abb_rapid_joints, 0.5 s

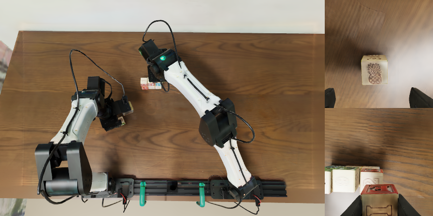R joints 37 137 130 -65 11 30, 448 47 114, 35 2 -94, 8 -100 1, 29. L joints 2 91 56 -53 12 70, 273 235 70, 6 -19 -98, -92 -40 2, 69. Camera 27 37 896, 33 1 -94, 1 -100 0
T_ROB_R: MoveAbsJ [37.3,136.8,129.8,-65.2,11.0,30.5], vmax, fine, tool0;
T_ROB_R: g_MoveTo 29.4;
T_ROB_L: MoveAbsJ [2.4,90.7,55.7,-52.5,11.6,69.8], vmax, fine, tool0;
T_ROB_L: g_MoveTo 68.5;

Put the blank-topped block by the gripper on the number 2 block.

T_ROB_R: MoveAbsJ [38.1,140.2,135.0,-66.0,13.7,34.7], vmax, fine, tool0;
T_ROB_R: g_MoveTo 0.0;
T_ROB_L: g_MoveTo 69.7;
